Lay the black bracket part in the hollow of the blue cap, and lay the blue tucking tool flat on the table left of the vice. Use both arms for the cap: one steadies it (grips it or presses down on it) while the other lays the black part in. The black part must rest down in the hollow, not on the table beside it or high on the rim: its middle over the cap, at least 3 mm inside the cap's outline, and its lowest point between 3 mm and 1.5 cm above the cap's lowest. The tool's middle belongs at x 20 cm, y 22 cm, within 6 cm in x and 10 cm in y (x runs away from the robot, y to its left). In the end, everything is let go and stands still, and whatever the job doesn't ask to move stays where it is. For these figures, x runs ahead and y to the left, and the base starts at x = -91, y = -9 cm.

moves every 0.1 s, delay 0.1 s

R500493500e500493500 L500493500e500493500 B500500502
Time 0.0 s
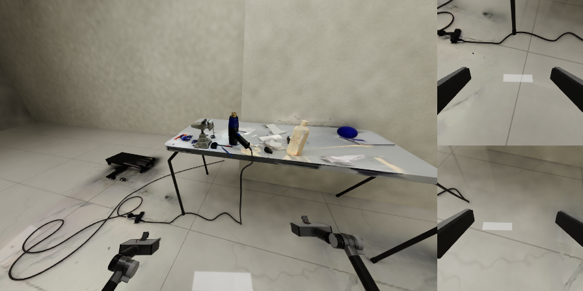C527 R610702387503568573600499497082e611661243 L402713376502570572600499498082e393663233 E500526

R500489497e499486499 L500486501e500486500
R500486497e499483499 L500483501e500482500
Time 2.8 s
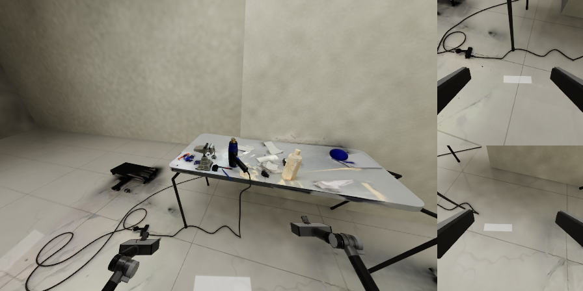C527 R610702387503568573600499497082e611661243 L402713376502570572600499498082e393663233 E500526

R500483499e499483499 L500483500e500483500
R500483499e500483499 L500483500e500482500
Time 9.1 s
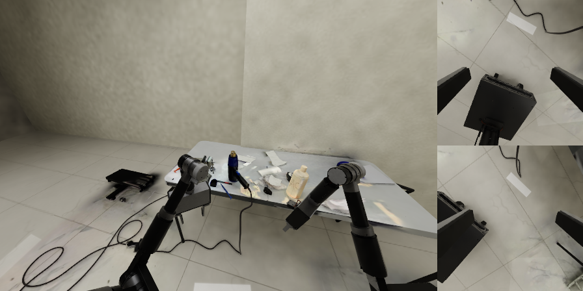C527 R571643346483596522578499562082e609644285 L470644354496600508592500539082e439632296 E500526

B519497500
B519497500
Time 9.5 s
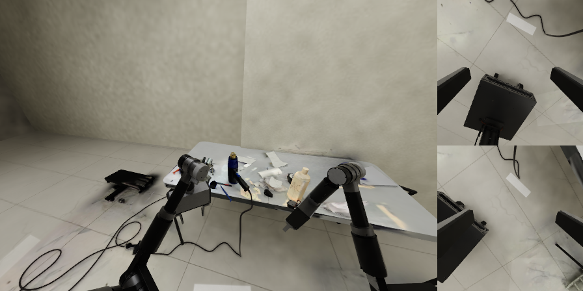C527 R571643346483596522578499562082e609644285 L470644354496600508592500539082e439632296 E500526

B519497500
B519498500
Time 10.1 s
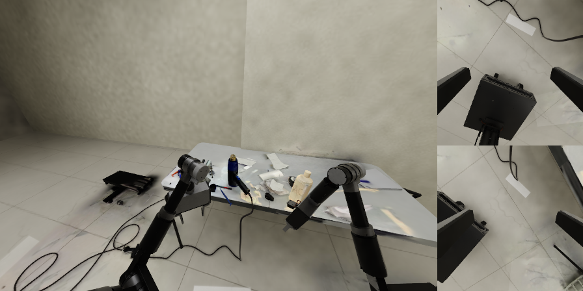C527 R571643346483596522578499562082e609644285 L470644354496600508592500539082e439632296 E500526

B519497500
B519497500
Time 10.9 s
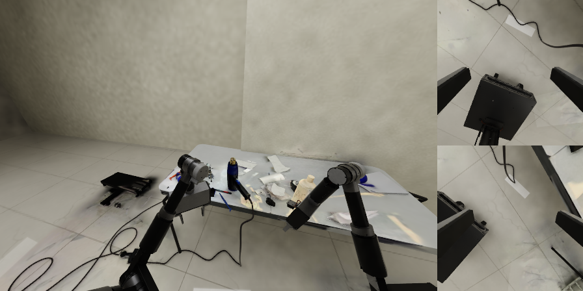C527 R571643346483596522578499562082e609644285 L470644354496600508592500539082e439632296 E500526

B518497500
B518497500
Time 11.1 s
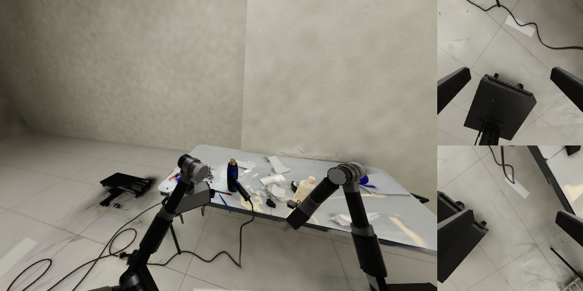C527 R571643346483596522578499562082e609644285 L470644354496600508592500539082e439632296 E500526

B519497500
B519497500
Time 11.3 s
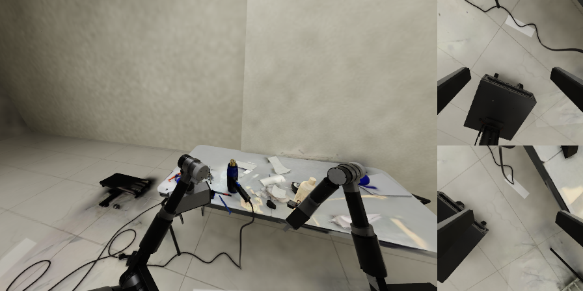C527 R571643346483596522578499562082e609644285 L470644354496600508592500539082e439632296 E500526

B519498500
B519498500
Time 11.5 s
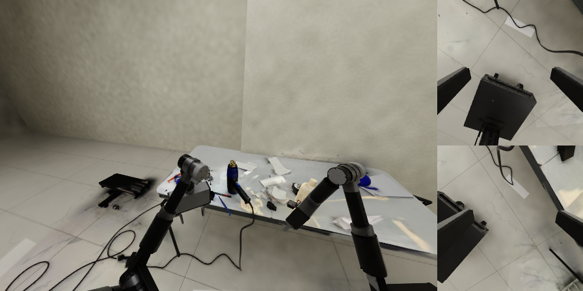C527 R571643346483596522578499562082e609644285 L470644354496600508592500539082e439632296 E500526

B519498500
B519497500
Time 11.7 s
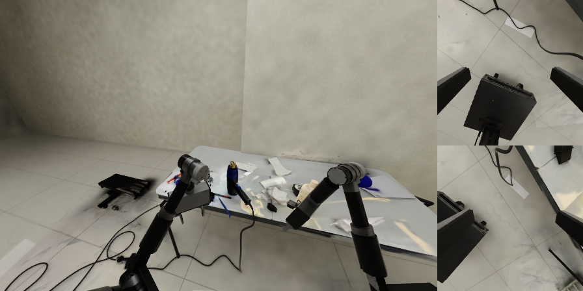C527 R571643346483596522578499562082e609644285 L470644354496600508592500539082e439632296 E500526

B519497500
B519497500
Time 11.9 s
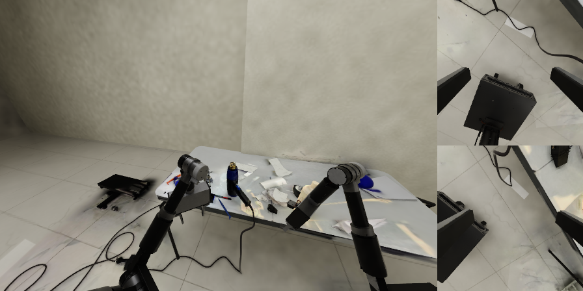C527 R571643346483596522578499562082e609644285 L470644354496600508592500539082e439632296 E500526

B519497500
B519497500
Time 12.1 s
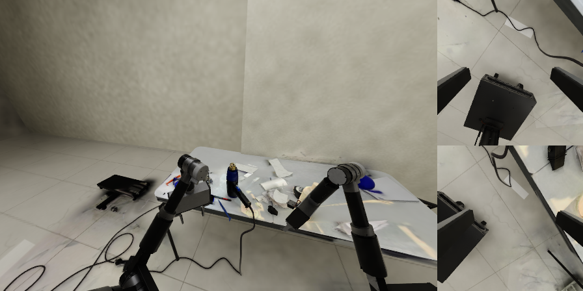C527 R571643346483596522578499562082e609644285 L470644354496600508592500539082e439632296 E500526

B519497500
B519497500
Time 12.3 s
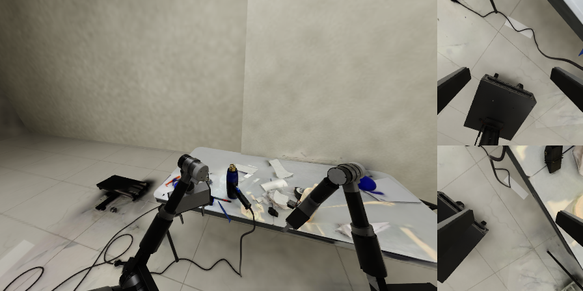C527 R571643346483596522578499562082e609644285 L470644354496600508592500539082e439632296 E500526

B519497500
B519497500
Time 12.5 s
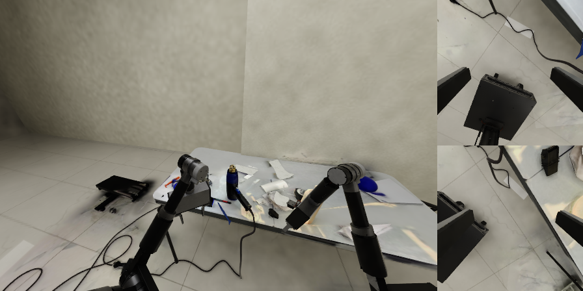C527 R571643346483596522578499562082e609644285 L470644354496600508592500539082e439632296 E500526

B519497500
B519497500
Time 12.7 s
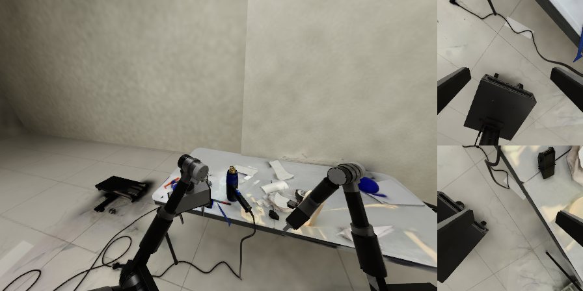C527 R571643346483596522578499562082e609644285 L470644354496600508592500539082e439632296 E500526

B519497500
B519497500
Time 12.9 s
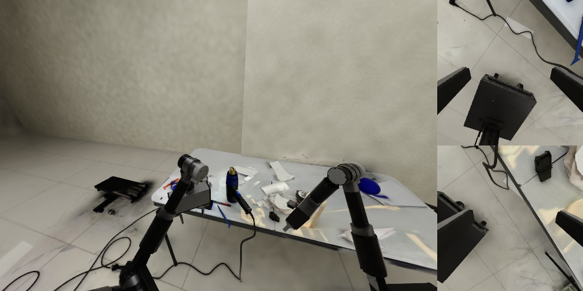C527 R571643346483596522578499562082e609644285 L470644354496600508592500539082e439632296 E500526

B519498500
B519498500
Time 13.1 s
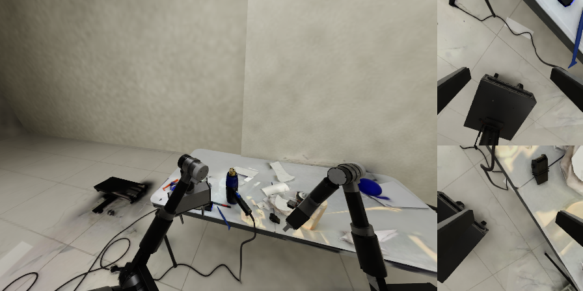C527 R571643346483596522578499562082e609644285 L470644354496600508592500539082e439632296 E500526

B519498500
B519497500
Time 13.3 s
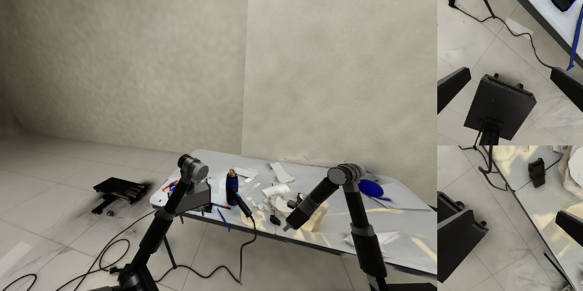C527 R571643346483596522578499562082e609644285 L470644354496600508592500539082e439632296 E500526

B519497500
B519497500
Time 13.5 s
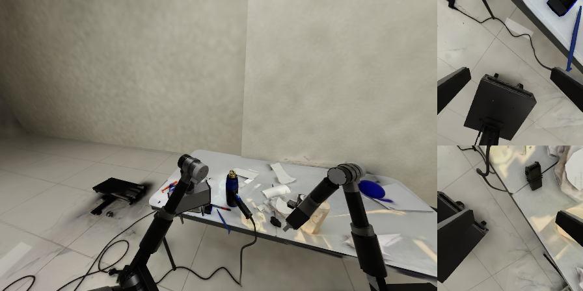C527 R571643346483596522578499562082e609644285 L470644354496600508592500539082e439632296 E500526

B519497500
B519497500
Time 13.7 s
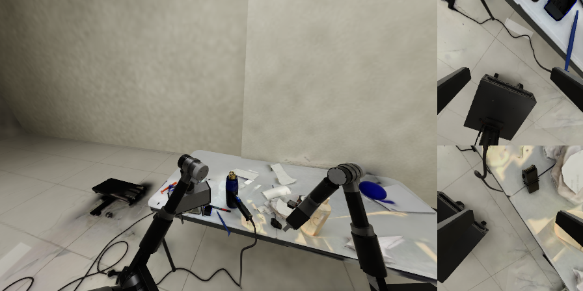C527 R571643346483596522578499562082e609644285 L470644354496600508592500539082e439632296 E500526

B519497500
B519497500
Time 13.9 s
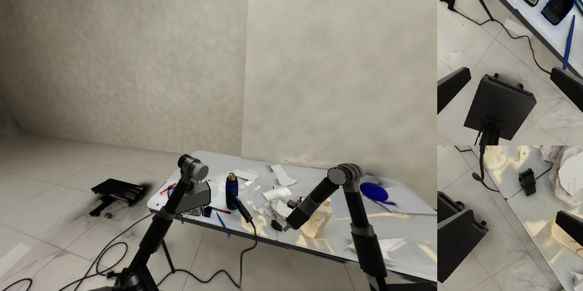C527 R571643346483596522578499562082e609644285 L470644354496600508592500539082e439632296 E500526

B519497500
B519497500
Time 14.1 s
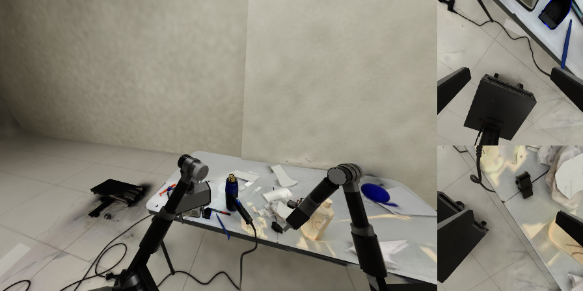C527 R571643346483596522578499562082e609644285 L470644354496600508592500539082e439632296 E500526

B519497500
B519497500
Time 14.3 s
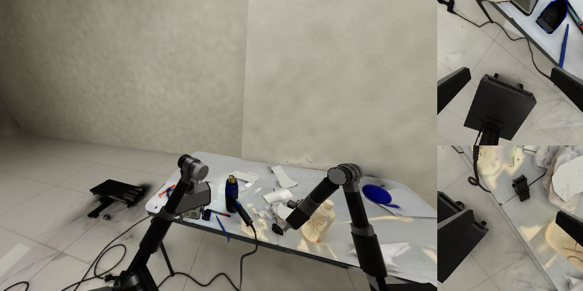C527 R571643346483596522578499562082e609644285 L470644354496600508592500539082e439632296 E500526

B519497500
B519497500
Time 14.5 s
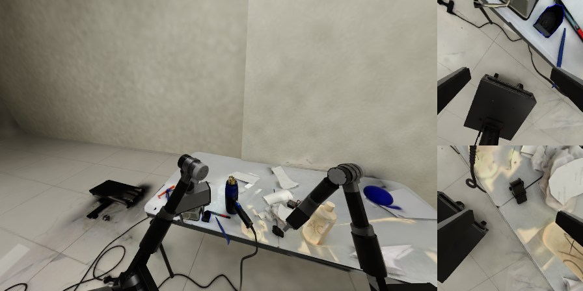C527 R571643346483596522578499562082e609644285 L470644354496600508592500539082e439632296 E500526

B519497500
B519498500
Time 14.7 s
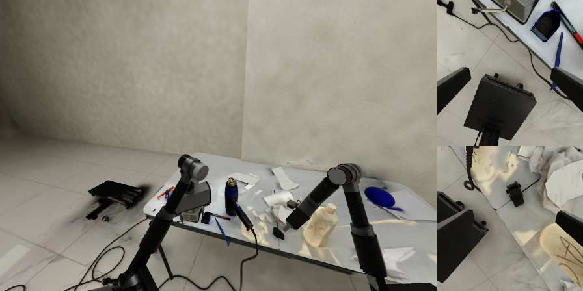C527 R571643346483596522578499562082e609644285 L470644354496600508592500539082e439632296 E500526

B519498500
B519498500
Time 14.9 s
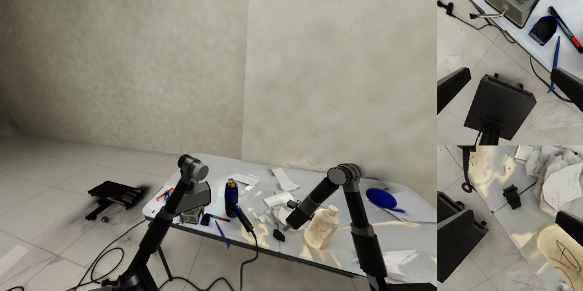C527 R571643346483596522578499562082e609644285 L470644354496600508592500539082e439632296 E500526

B519497500
B514497500
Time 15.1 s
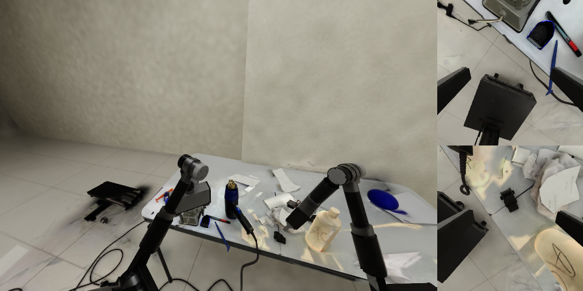C527 R571643346483596522578499562082e609644285 L470644354496600508592500539082e439632296 E500526

B509498500
hold
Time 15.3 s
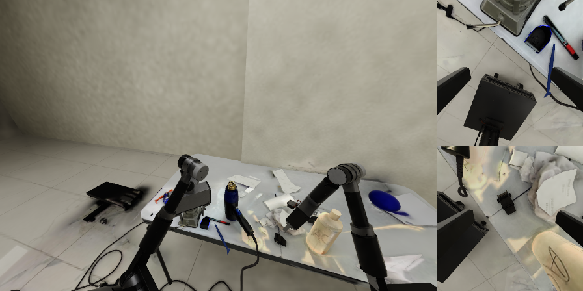C527 R571643346483596522578499562082e609644285 L470644354496600508592500539082e439632296 E500526

hold
hold
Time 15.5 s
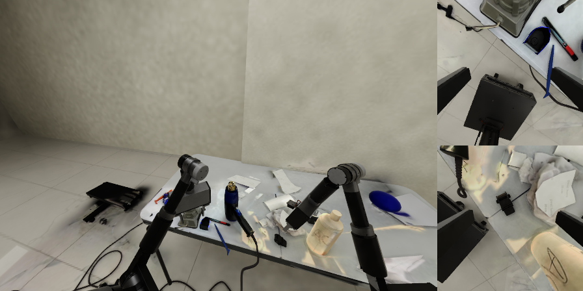C527 R571643346483596522578499562082e609644285 L470644354496600508592500539082e439632296 E500526

hold
R495504501498494496472 L512504499502501500460
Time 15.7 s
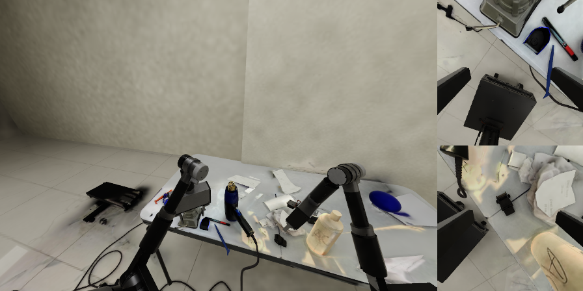C527 R571643346483596522578499562082e609643285 L470644354496600508592500539082e439632296 E500526

R490508502495489492472 L524508498504501501460
R484511504491482488493 L541515494505503503482
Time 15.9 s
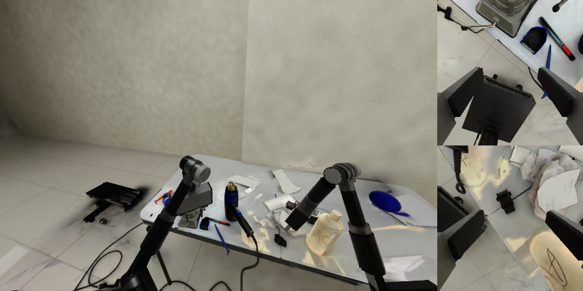C527 R570645346486597518574498567058e609642287 L473645354496599511592499539050e439633295 E500526

R480515505488476484500 L554520492507505503492e500500500
R482519505490478486500 L551525493508505503500e500501500
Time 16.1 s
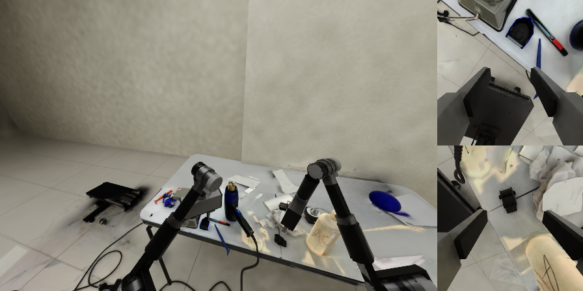C527 R566649347494599508562498578055e607639292 L484648353495599516593499537039e440633295 E500526

R486522504492482488500 L543528496507504504500
R494523501495490493500 L522528501504503503500
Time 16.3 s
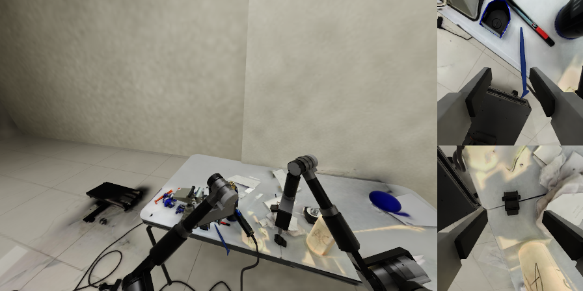C527 R563653348503600500549498587054e605635296 L495654351493597522594499533038e440633294 E500526

R499525499498496497500 L504527504e483503505
R501513500 L498515503e484501507
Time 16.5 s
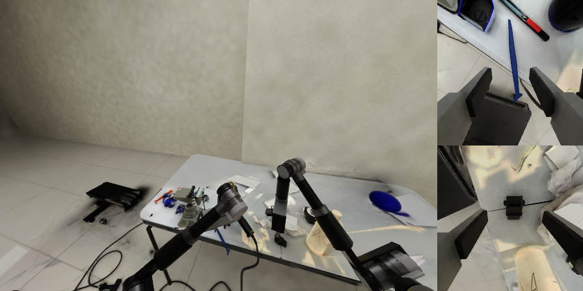C527 R561658348507600498543499590054e604635297 L499661351493597524595499532038e440634294 E500526

R501503499 L497503501
R500500500
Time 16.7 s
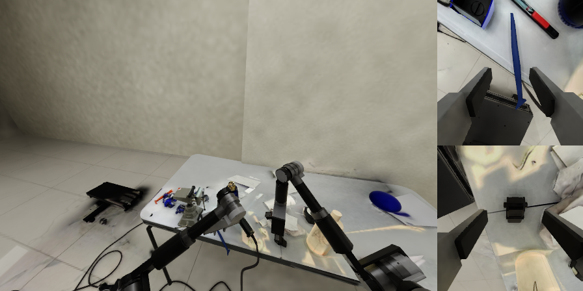C527 R561661348508600497542499591054e604636296 L498664352492597523595500532038e437635295 E500526

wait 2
R500509501 L501511501
R501519501 L502523503501500501500
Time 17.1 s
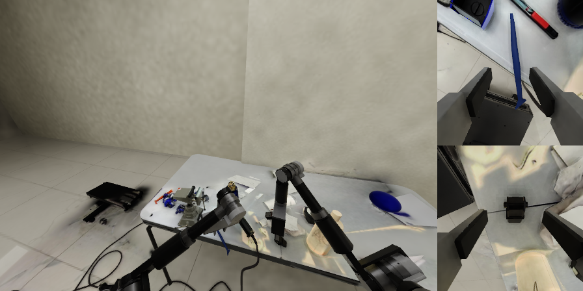C527 R561661348508600498542499591054e604636295 L498664352492597524595500532038e437635295 E500526

R502523500 L500526504
R502524499 L498528504e486504502
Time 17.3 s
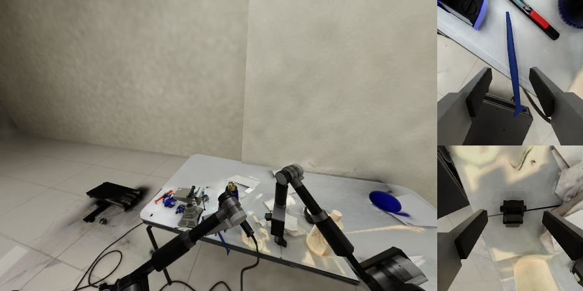C527 R561665349508600498542499591054e605637294 L499669353492596525595500531038e436636294 E500526

R502518499 L498520504e487501505
R502512499 L497512504
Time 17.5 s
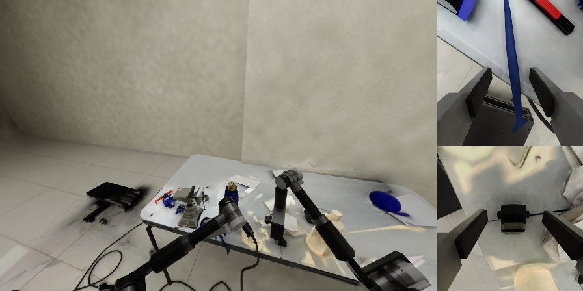C527 R562670349508600498542499591054e606639292 L498675353492597524595500532038e434637294 E500526

R501506499 L499505502
hold
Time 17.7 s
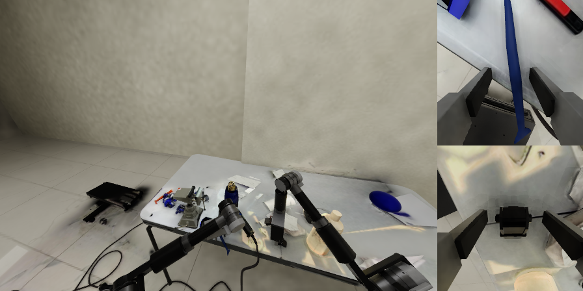C527 R562672349508600498543499591054e606640291 L498677354492597525595500531038e433637295 E500526

hold
hold
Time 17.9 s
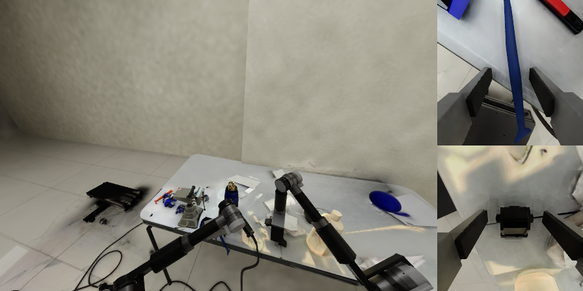C527 R562672348508600498543499591054e606640291 L498677354492597525595500531038e433637295 E500526

R500502500499500500467 L500500500500500500468
R500504500499500500467 L500500500500500500468
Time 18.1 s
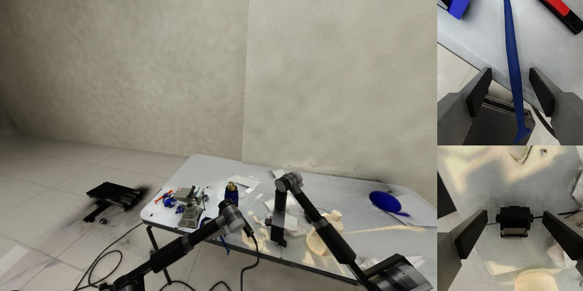C527 R562673348508600497543499590044e606640291 L498677354492597525595500531025e433637295 E500526

R500502500500500500490 L500500500500500500494
R500500500500500500490 L500500500500500500495
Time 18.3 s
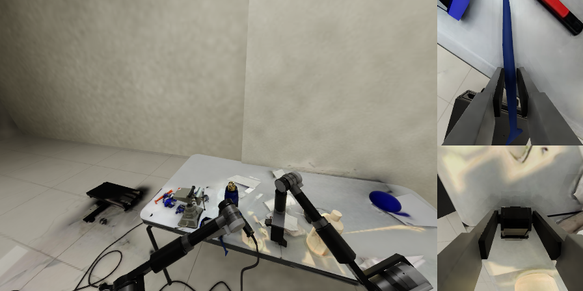C527 R562673348508600497543500590033e606640291 L498677354492596525595500531012e433637295 E500526

R499487500500500500490 L500489500500500500495
R498473501 L500478500500500500495
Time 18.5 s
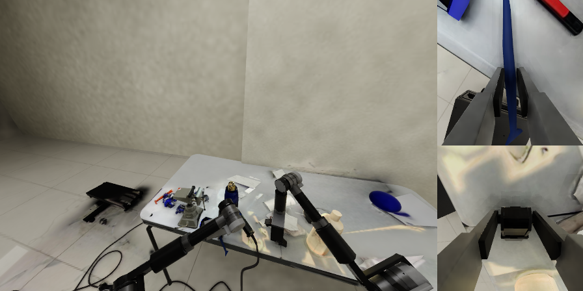C527 R563673348508600497542500591033e606640291 L498676354491597525595501532012e433637295 E500526

R497468502 L501472497
R497468502 L501470494e500490510
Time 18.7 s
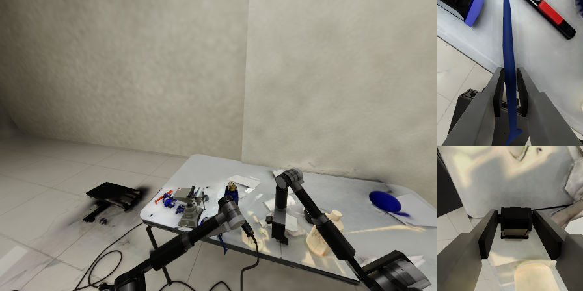C527 R563667348509600496542500591033e606638293 L498672354491597524595501532012e434635296 E500526

R498482502 L501483497e498493508
R499495501 L500495501
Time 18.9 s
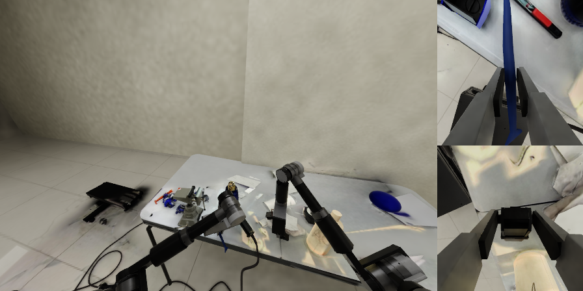C527 R562661349508600497542499591033e605636296 L498666353491597524595500532012e434633298 E500526

hold
hold
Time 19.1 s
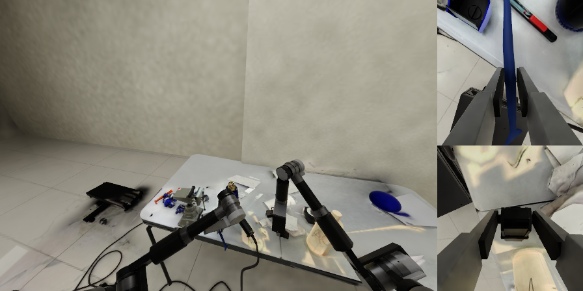C527 R562660349508600497543499590033e604635297 L498665353492596525595500532012e434633299 E500526

hold
R498489498502503501490 L494491495500498500490
R497479495503507502490 L488483490500496500490
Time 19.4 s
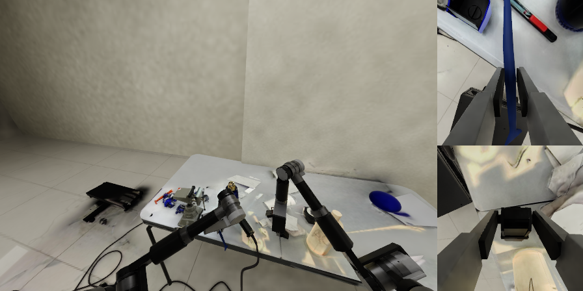C527 R562659349508600498543499590033e604635297 L498664353491596525595500532011e434633299 E500526

R494472493504510503490 L476474487500494499490
R491469492505511503490 L464467484500491499490
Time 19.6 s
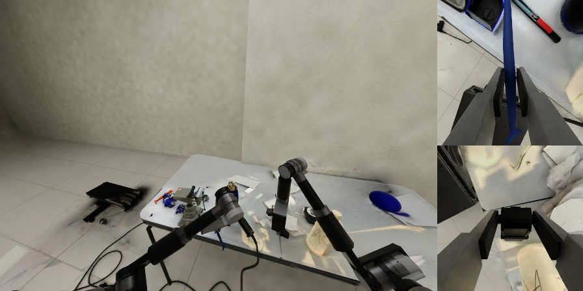C527 R561654347506600499549497587033e603635297 L494659350490596525593501536011e433633298 E500526

R483477493508515505490 L452477493501488500490e476504505
R476485494510520506490 L444488503501485500490e468505505
